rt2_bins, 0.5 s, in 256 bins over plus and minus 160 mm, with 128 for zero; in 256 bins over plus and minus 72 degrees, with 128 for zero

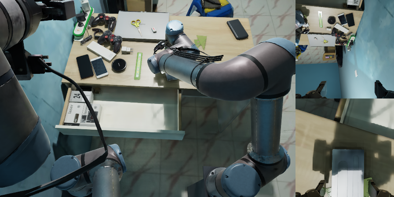R 601 -76 20, 0 -1 -100, -26 96 -1, 78. L 247 229 724, 81 19 -56, -15 98 12, 87. Camera -84 -6 997, 45 4 -89, 5 -100 -2

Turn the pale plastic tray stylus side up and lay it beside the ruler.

0 128 128 128 128 128 128 29 128 128 128 128 128 128 1
